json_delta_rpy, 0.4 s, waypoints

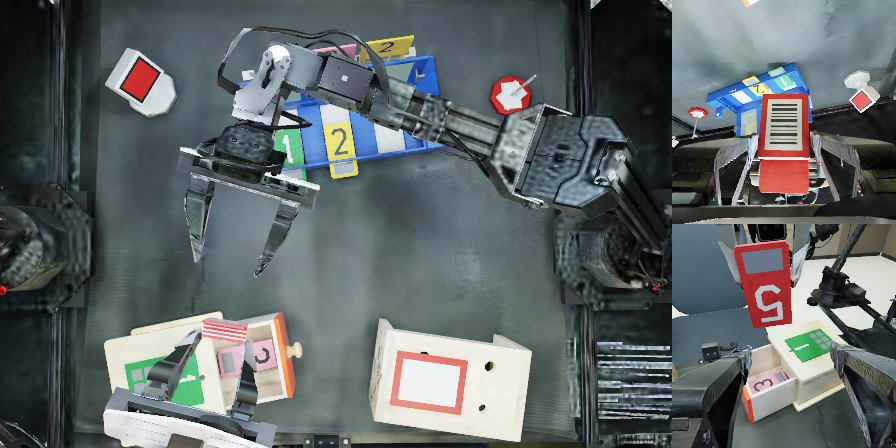R -13 107 279, -95 27 -13, 27 96 5, 61. L -100 109 307, 64 -11 -76, 25 96 7, 44. Camera -1 1 853, 5 -2 -100, 0 -100 2

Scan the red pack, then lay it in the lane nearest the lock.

{"right": {"position": {"x": -7.7, "y": -3.0, "z": 13.8}, "rotation": {"roll": 1.1, "pitch": 0.5, "yaw": 0.3}, "grip": 0.98}, "left": {"position": {"x": 7.2, "y": 8.5, "z": 9.2}, "rotation": {"roll": -0.7, "pitch": -3.8, "yaw": -0.2}, "grip": 0.50}}
